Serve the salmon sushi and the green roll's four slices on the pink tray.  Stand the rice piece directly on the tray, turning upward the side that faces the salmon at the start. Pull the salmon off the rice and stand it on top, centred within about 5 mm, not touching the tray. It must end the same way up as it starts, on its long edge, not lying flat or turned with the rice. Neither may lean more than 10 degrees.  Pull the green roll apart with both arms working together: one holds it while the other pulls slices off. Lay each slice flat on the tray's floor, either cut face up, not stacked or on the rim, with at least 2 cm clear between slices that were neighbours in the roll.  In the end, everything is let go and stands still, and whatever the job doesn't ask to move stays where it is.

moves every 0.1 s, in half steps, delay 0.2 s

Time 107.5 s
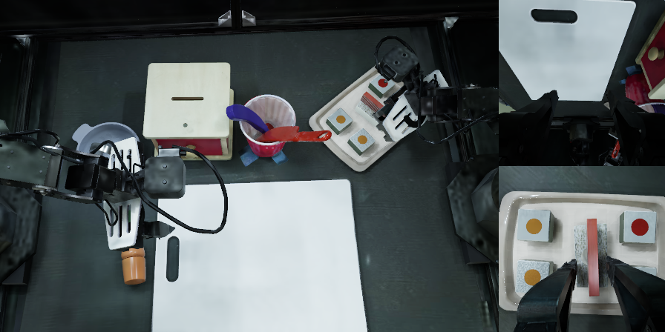C570 R561710355459582540570501571025 L470681297550586503493501600057

R500480500502500500507
R504462498500502500518
R500458498498502504515
R500436496496506508509
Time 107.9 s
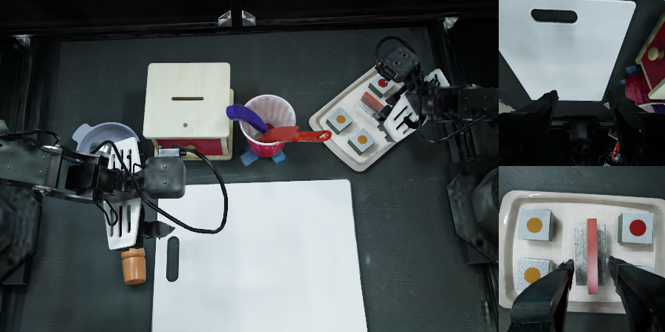C570 R562708355460582541569498573034 L470681297550586503493501600057

R505422488492508506511
R513420481488508501510
R517434475488506497506
R519446477490506493500
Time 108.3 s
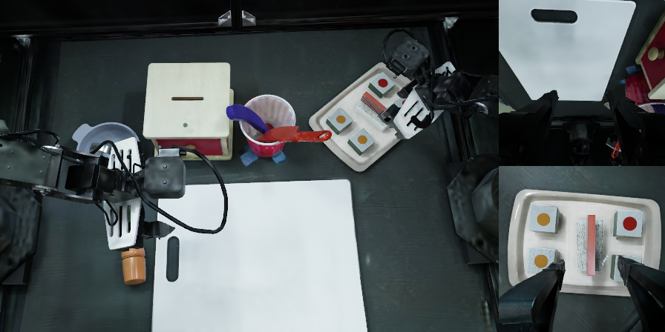C570 R564699352460584538568499574052 L470681297550586503493501600057

R511464491496506496500
R500478502
R496486508
R493488510
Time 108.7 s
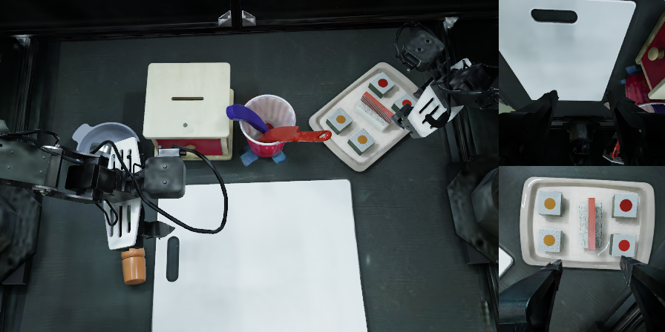C570 R567693347464587533569501572055 L470681297550586503493501600057

R493486510
R493488510
R496490508
R496494506
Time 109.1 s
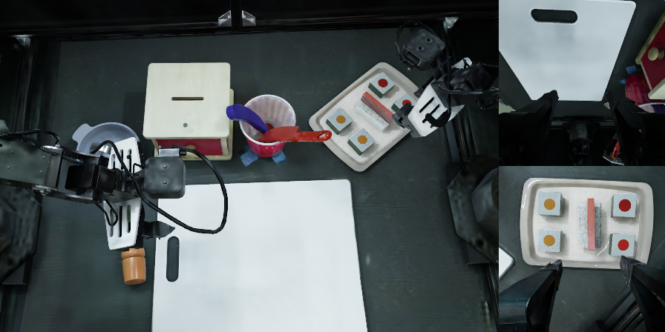C570 R567692348464587534570501571055 L470681297550586503493501600057

R498498502
hold
hold
hold
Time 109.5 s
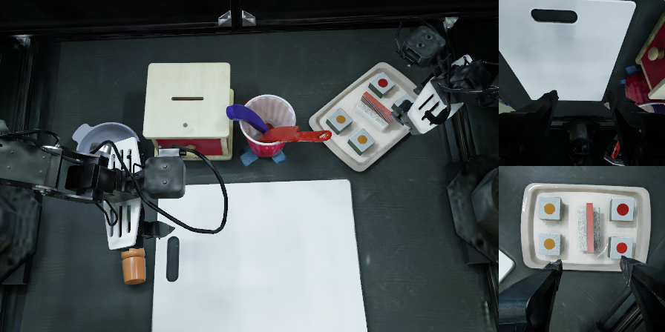C570 R567691348464587535570501571055 L470681297550586503493501600057

hold
hold
hold
hold
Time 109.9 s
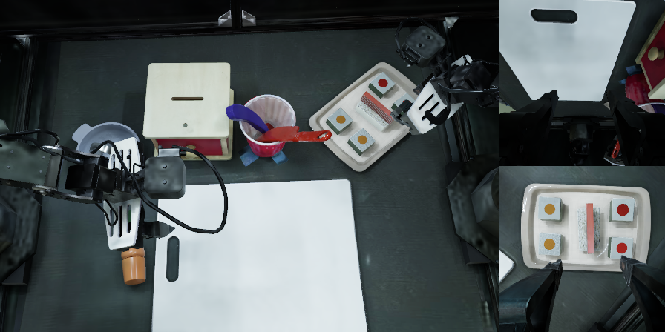C570 R567691348464586535570501571055 L470681297550586503493501600057

hold
hold
hold
hold
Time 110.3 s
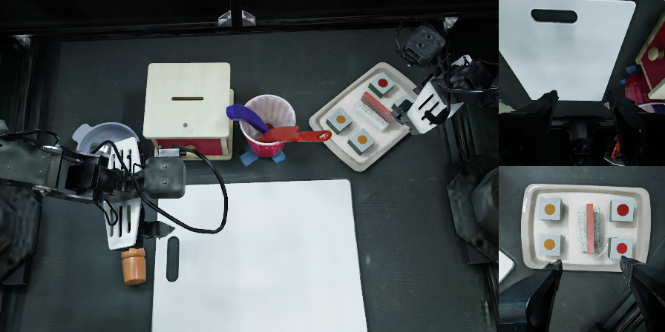C570 R567691348464586535570501571055 L470681297550586503493501600057

hold
hold
hold
hold
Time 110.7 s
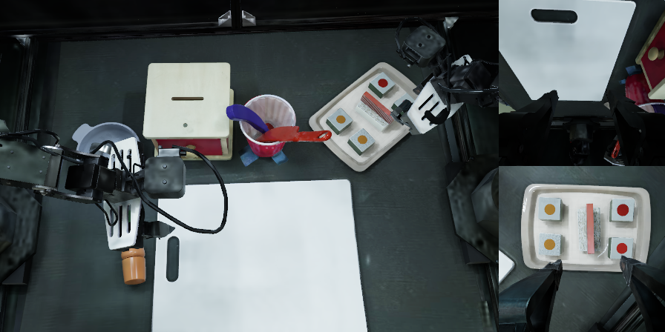C570 R567691348464586535570501571055 L470681297550586503493501600057

done
